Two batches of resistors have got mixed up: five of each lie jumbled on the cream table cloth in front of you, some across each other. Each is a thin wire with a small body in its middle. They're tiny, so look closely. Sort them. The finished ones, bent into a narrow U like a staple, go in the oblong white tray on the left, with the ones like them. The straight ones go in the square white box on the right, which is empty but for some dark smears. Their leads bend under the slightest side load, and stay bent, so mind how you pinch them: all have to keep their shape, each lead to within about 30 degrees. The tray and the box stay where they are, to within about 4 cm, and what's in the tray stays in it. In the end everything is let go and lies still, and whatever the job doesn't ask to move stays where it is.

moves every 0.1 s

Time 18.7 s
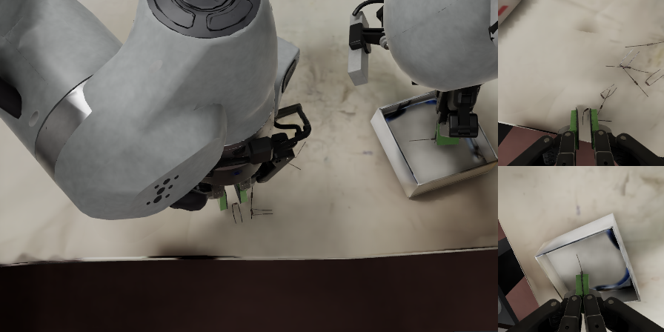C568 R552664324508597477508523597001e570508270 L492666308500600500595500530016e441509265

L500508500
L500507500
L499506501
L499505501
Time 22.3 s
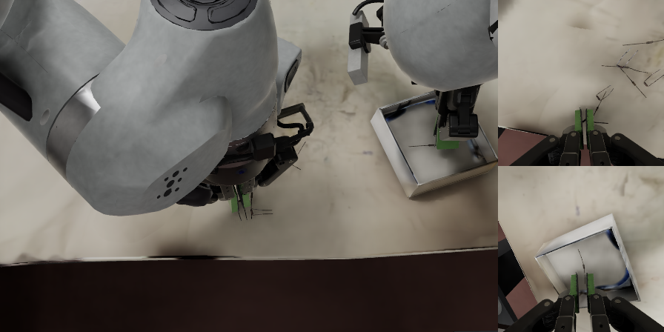C568 R552664324508597477508522597013e570508270 L493667309502600497596499529007e442509268

R500488500 L470468519504510502493
R493485499 L463476520503512502493
R487482498 L458484521502515502493
R482482497 L456489522501516501493
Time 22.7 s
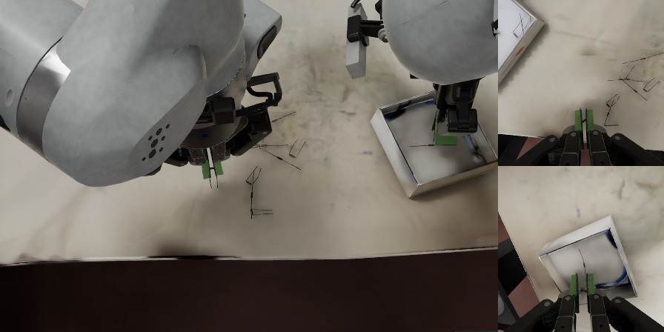C568 R551662324507597478508522597013e571507267 L486661316501600500599499516007e439507259

R472485497499500500500 L454490525500517501493
R463488499500502499500 L453491525500518501493
R459491500500503499500 L455490524500518501493
R455494500501504499500 L457491522500518501493
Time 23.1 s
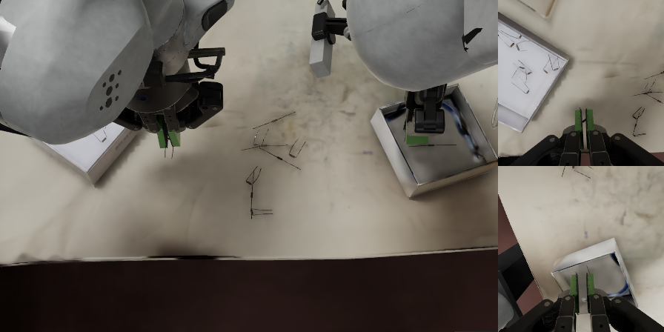C568 R541659323506598479509520598013e570507265 L474660325502600500600498499007e436507260

R452496501501505499500 L459492521501519502493
R450499501501506499500 L461492521501519502493
R462501502500504499500 L471493514500514502493
R461505503500505499500 L474494514500515501493
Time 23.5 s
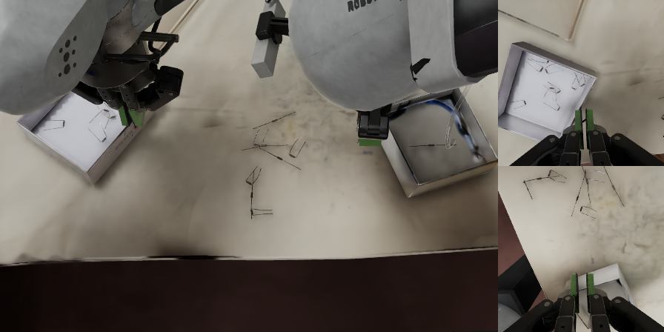C568 R529657322506598482513517598013e568507264 L464660330501600500599499484007e434507262

R458509504500506499500 L475495514500518501493
R457511505501506499500 L476495515500519501493
R454513504501506499500 L475497516499521501493
R454514504501507499500 L475498516499524501493
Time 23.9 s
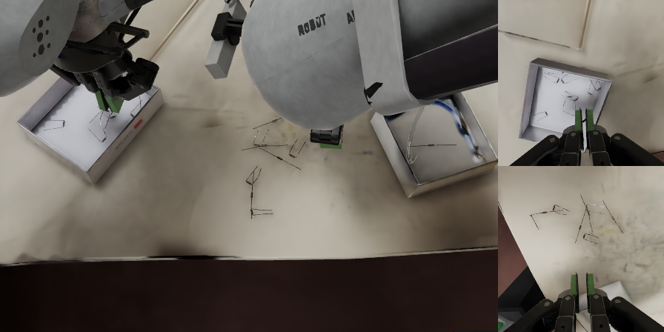C568 R519657321505599485518514597013e565508266 L459659334501600501595500469007e433507262

R458515504502508500500 L476500515499527501493
R462516505502509500500 L478501514498528501493
R470518505503509500500 L482503512498528501493
R477520505503509499500 L485505511498528500493
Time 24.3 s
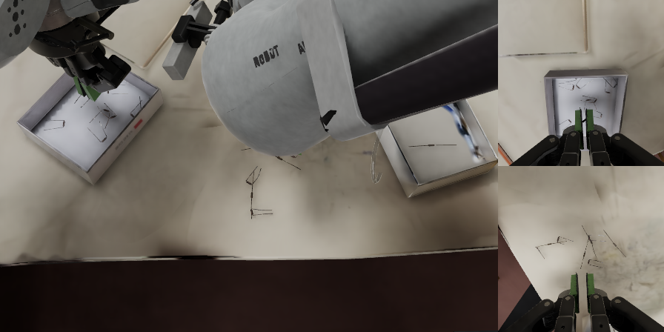C568 R508660321503599489528510595013e561509270 L453659339500600501582501442007e431507265

R483521504503509499500 L488507508498529500493
R488521505503508499500 L490509506499529500493
R492520505503507498500 L492509505499529500493
R496520505504507498500 L494510504500528500493
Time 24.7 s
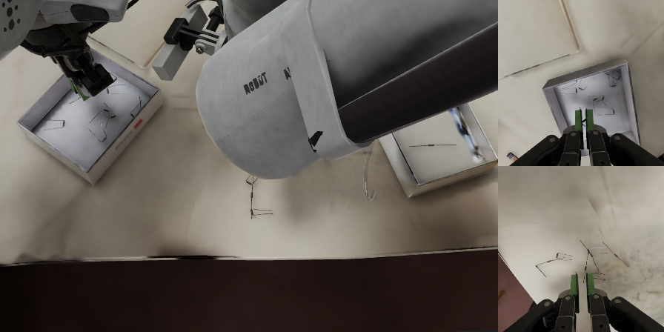C568 R505664321501600492537507592013e558511273 L450662340500600500562500422007e431508269

R498518504504507498500 L496509504500528500493
R499517503504507499500 L497509503500528500493
R500516502504507499500 L497508503500526500493
R501514502505507499500 L497507503500523500493
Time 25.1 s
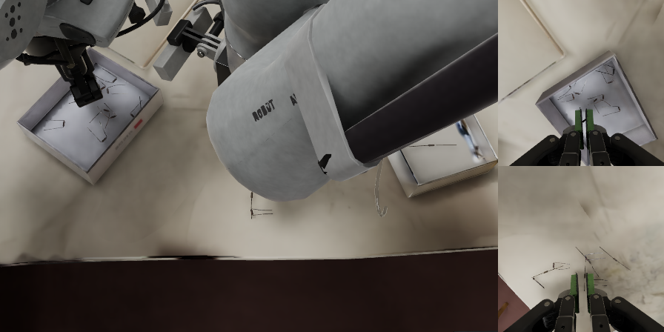C568 R504667322499600496546504589013e556511275 L450665340500600500540500408007e431509272

R501513502504506499500 L496507503500515500493
R501512501504505499500 L496506503500509500493
R501512501502503499500 L496504503500505500493
R501512502 L496502503500504500493
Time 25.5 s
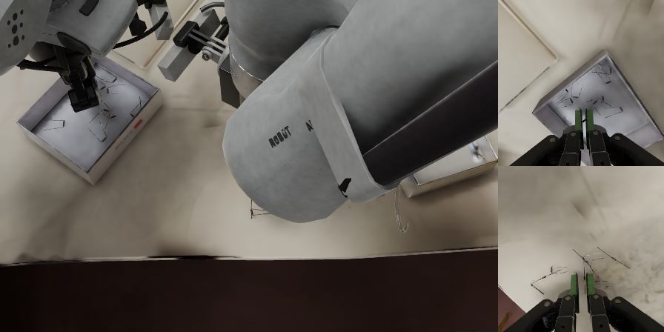C568 R504668322498600499551501586013e556512275 L451667340500600500533500405007e431510275

R501511502 L496500503500503500493
R500511502 L496499503
R500511502 L495499503
R500511502 L496499502
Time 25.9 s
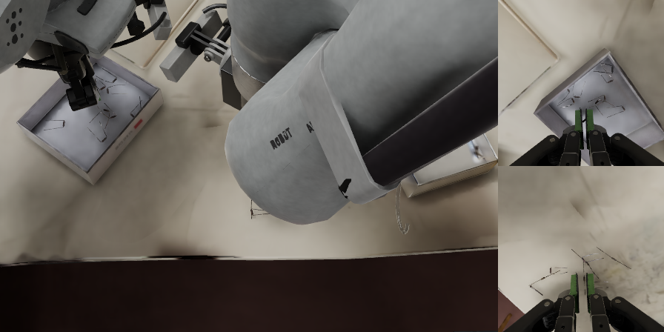C568 R505669322498600500552501586013e555512276 L450667340500600500531500405007e431510275

R500511502 L497499501
R500511502
R499510502
R499510502 L503500499
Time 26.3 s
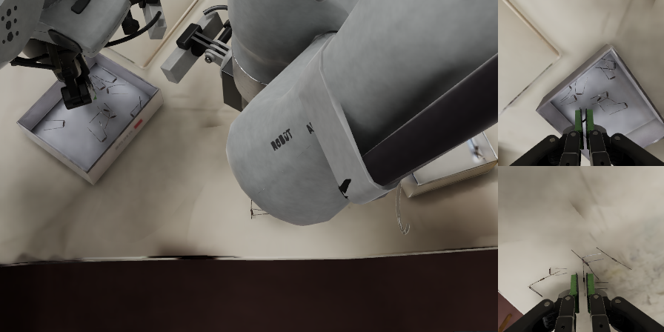C568 R505669322498600499552501586013e555512276 L449667341500600500530500405006e431510275

R499510502 L502500499
R499510502
R499509502
R498507502
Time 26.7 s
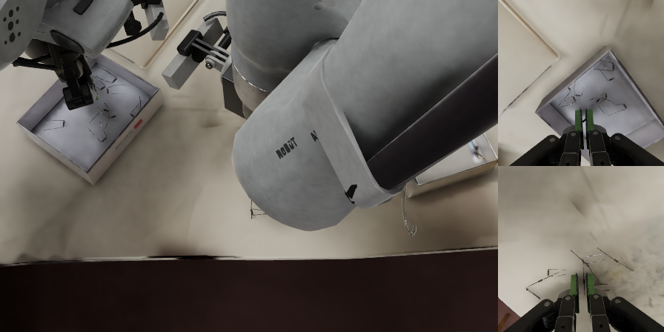C568 R505671322499600500551501586013e554513277 L449667341500600500530500405006e431510275

R497504503
R497501503
R499500502
hold
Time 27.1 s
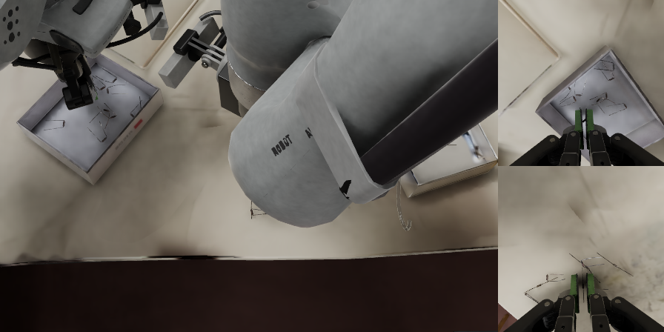C568 R504672323499600500551500586012e553514279 L449667341500600500530500405006e431510275

hold
hold
R500500499500500499488
R499501499500500499488
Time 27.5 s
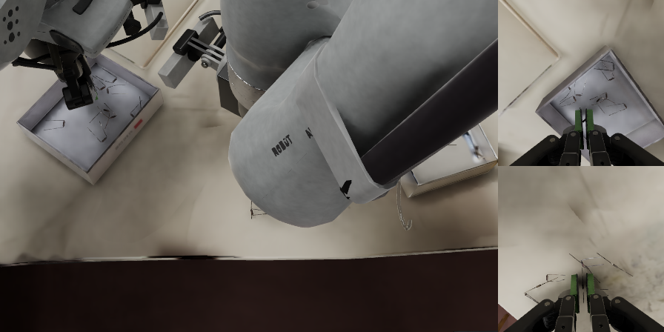C568 R504672323500600500551500586007e553514279 L449667341500600500530500405006e431510275

R499501499500500499488
R500498499
R502491499 L501500500500500500514
R502486498 L501500500500500500508
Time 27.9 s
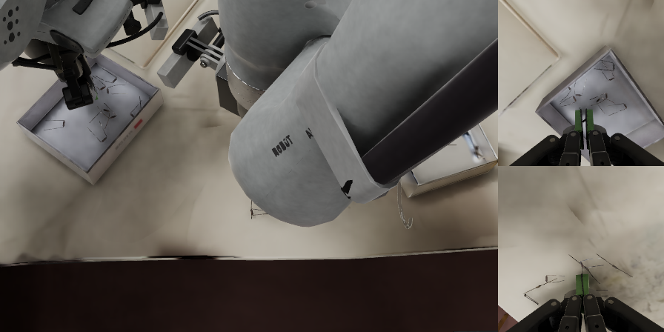C568 R504672323500600500551500586001e553513278 L449667341500600500530500405010e431510275

R505474499 L501500500500500500508
R508463499
R522458500500501501500 L500495500
R535457500499502501500 L500490500
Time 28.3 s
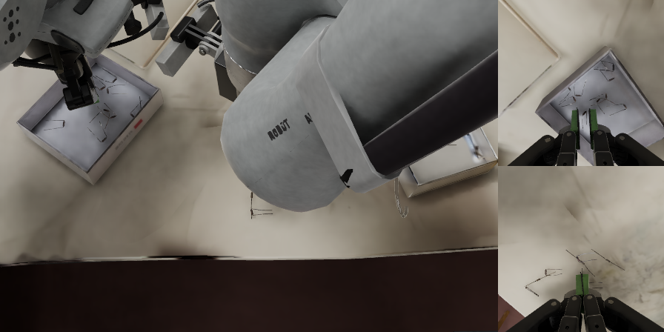C568 R506667324502600500551499586001e556512275 L449667341500600500530500405014e431510275

R538464499 L500488500
R547472497499502501500 L504482496
R551478496498502502500 L508478492
R554482495498503502500 L512474488
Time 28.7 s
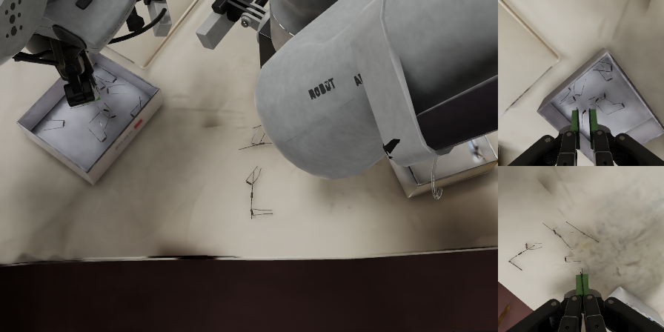C568 R517661327503600498553500585001e563509269 L451664341499600499529500404014e431509273

R542485494498502502500 L511477489
R540486494498502502500 L519481481
R540486494498503502500 L527485472
R540487495498503502500 L530489468500500499500
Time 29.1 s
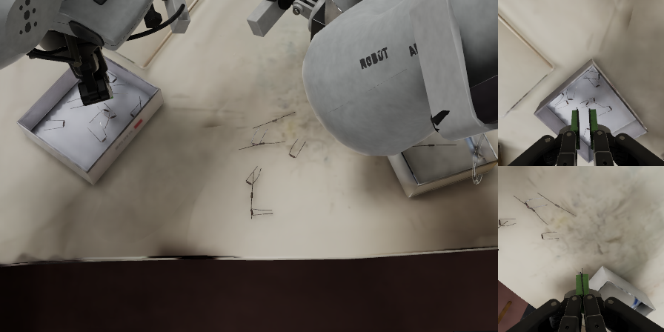C568 R529660328504600496556501583001e567508266 L456661338499600500529500404014e432508267

R538488495498503502500 L534490465500501499500
R534488494498502502500 L534491464500502499500
R531489494498502502500 L535491463
R523489493 L525492470
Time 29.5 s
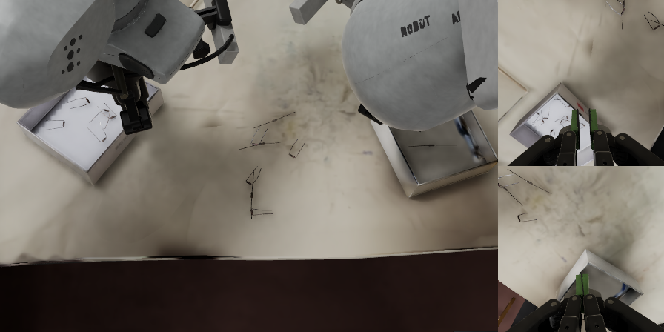C568 R538660329504600493559503580001e570507265 L468660329500600499527499404014e434507263

R520489493499501502500 L525493471501501499500
R519490493499501502500 L526494470501502499500
R520490493499502502500 L532496467
R517490493 L525496472
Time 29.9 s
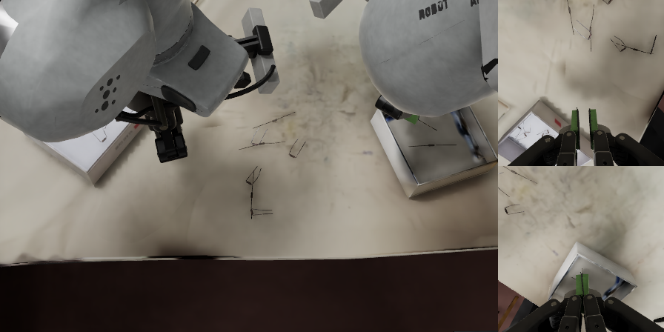C568 R542660330504600492562504578001e571507265 L477660322499600499524499403014e436507260

R517490493499501501500 L526496472501501499500
R517490492499501501500 L527498472501502499500
R516490493499501501500 L528498472
R517491494498502501500 L531499471501502499500
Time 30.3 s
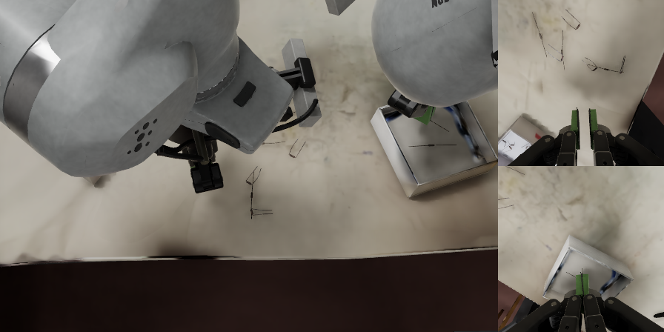C568 R546660330505599490565505576001e571507265 L486660314499600499522500402014e438507258

R517493495498503500500 L533501471501503498500
R515496495498503500500 L531502475500504498500
R513499496498504500500 L528504479500504498500
R509501497497504500500 L523509484499504498500
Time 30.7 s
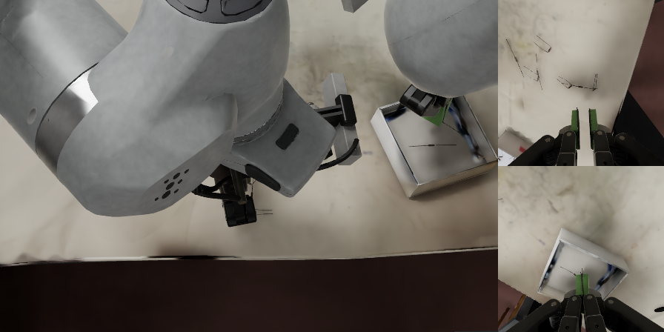C568 R549661329505599488567506574001e572507266 L493660308499600501518501402014e439507257

R507504497496505499500 L519513488499504498500
R504506497496505499500 L514516492499504499500
R503507498497505499500 L511517495499504499500
R502507499498504500500 L509516497499504499500
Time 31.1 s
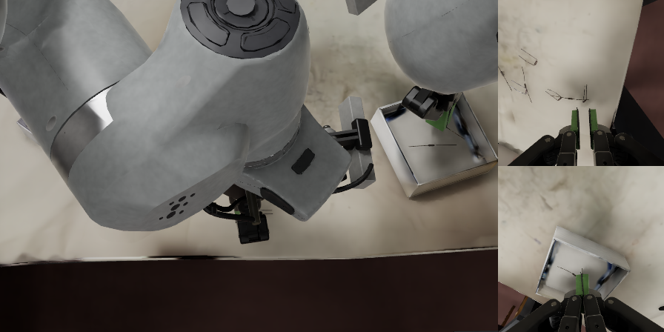C568 R550663328506599485570507571001e571508268 L497664304499600501513501401014e442508262

R501506500498502500500 L507514500499504499500
R501503500 L505512502499504499500
L503511504499504499500
L502509504499504499500
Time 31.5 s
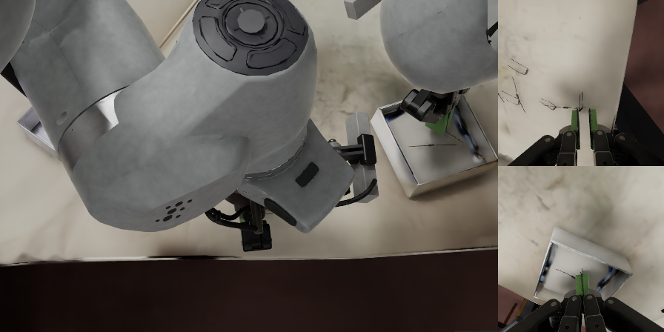C568 R550664328507598483571507570001e570508271 L498667304499600500509500400014e443509267

L502509504499504499500
R500498501 L502507504500504499500
R500498500 L502507504500504499500
R499498500 L502506504
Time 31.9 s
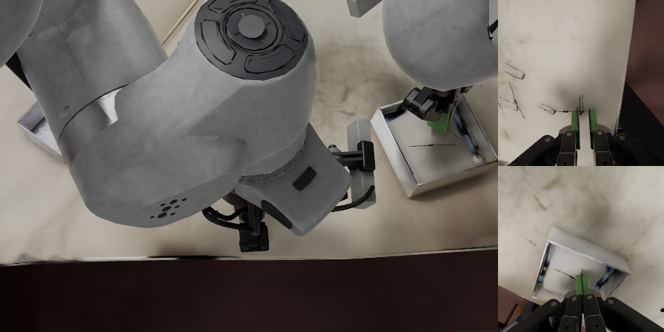C568 R551664329507598483571507570001e570508271 L498669304499600500505500400014e444510270

R498498499 L502506503
R497498499 L502505503
R497498499 L502505502
R498498499 L502504502
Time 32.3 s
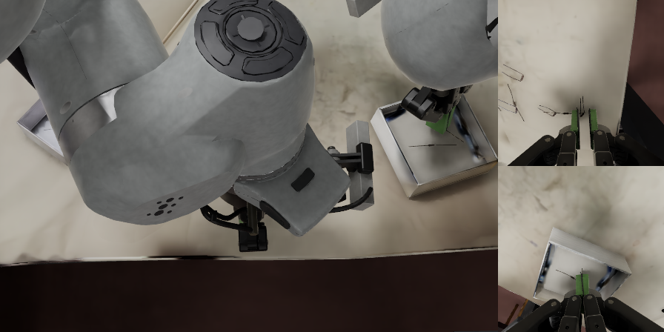C568 R550664329506598483572507569001e570508271 L497670304499600500504500400014e444511271

R499498500 L502504502
L502504502
L502504502
L503503502
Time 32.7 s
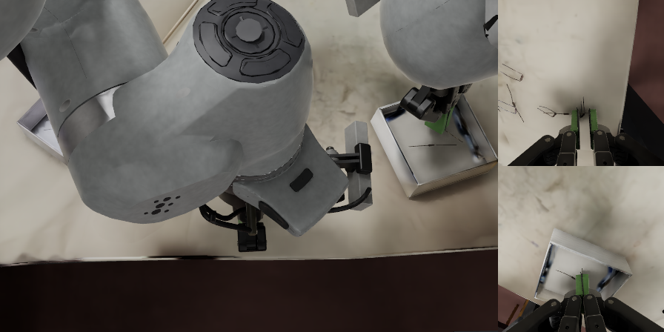C568 R550664329506598483571508570001e570508271 L497671304499600500504500400014e445511272

L503503501
L503503501
L503503501
L502503501
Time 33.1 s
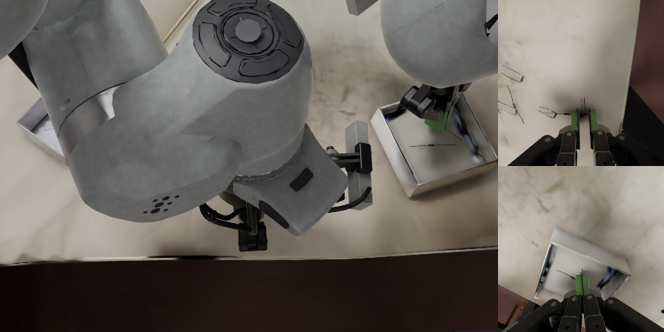C568 R550664329506598483571508570001e570508270 L498671305499600500504500400014e445511273

R501500498 L502502500
R501500498 L501502500
R501500498
R501500498
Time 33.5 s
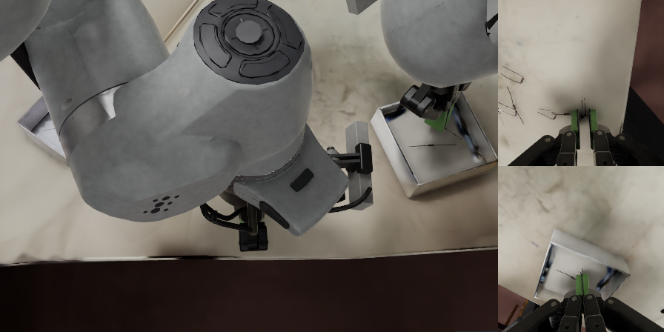C568 R550664329506598483571508570001e570508270 L498671305499600500504500400014e445511273

R501500498
R501500498
R501500498
R501500498
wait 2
